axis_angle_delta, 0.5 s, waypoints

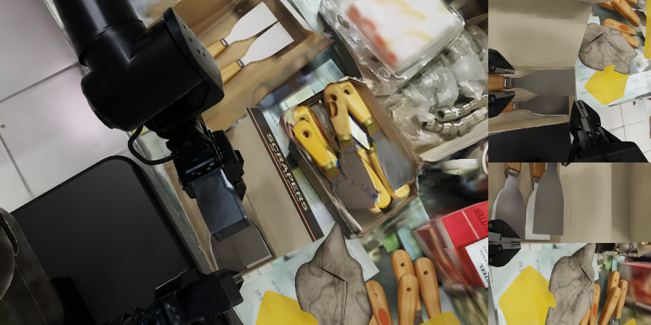R 206 -136 54, 64 -6 -77, -10 -100 -1, 2. L 267 -25 91, 3 -39 -92, -99 11 -9, 21. Camera 239 -122 951, 9 14 -99, 85 -52 0

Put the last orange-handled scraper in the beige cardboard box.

right position: -0.1 0.0 -0.1; rotation: -0.81 0.29 0.50 0.7; gripper: 0.0
left position: 0.0 -0.5 -3.7; rotation: -0.99 -0.04 0.13 2.6; gripper: 0.0
